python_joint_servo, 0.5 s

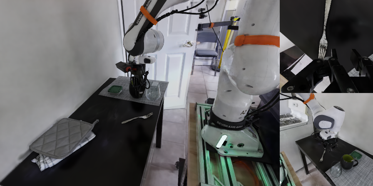R joints 0 -2 -19 -149 13 141 109, 396 -105 124, -4 18 -98, 66 -73 -16, 31. Camera 182 496 534, 28 -80 -53, -95 -30 -4
arm.servo_j([0.003, -0.041, -0.327, -2.605, 0.228, 2.456, 1.901])
arm.gripper.move(0.031)

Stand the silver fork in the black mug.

arm.servo_j([0.000, -0.086, -0.360, -2.673, 0.462, 2.467, 1.767])
arm.gripper.move(0.030)
